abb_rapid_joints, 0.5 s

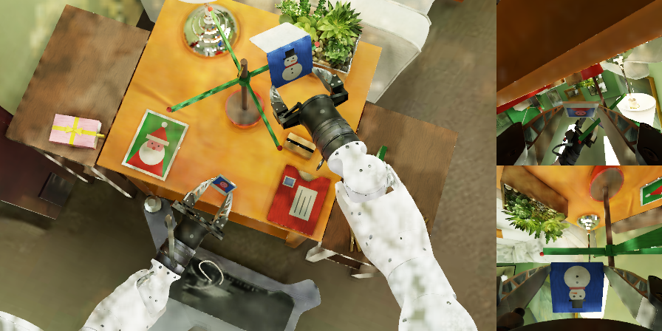R joints -5 -58 -30 -71 -89 10 -8, 652 18 287, 62 69 -37, -74 67 1, 95. L joints 107 -89 -76 -58 -144 40 -29, 405 96 59, 98 -17 -2, 17 91 39, 53. Camera 224 -60 1336, 20 9 -98, 39 -92 0
T_ROB_R: MoveAbsJ [-5.4,-57.8,-29.7,-70.5,-88.8,10.5,-7.8], vmax, fine, tool0;
T_ROB_R: g_MoveTo 95.1;
T_ROB_L: MoveAbsJ [106.7,-89.0,-76.1,-58.0,-144.1,40.4,-28.9], vmax, fine, tool0;
T_ROB_L: g_MoveTo 53.3;

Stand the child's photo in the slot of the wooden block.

T_ROB_R: MoveAbsJ [-7.5,-63.4,-31.1,-61.9,-87.4,4.4,-10.9], vmax, fine, tool0;
T_ROB_R: g_MoveTo 54.5;
T_ROB_L: g_MoveTo 12.5;
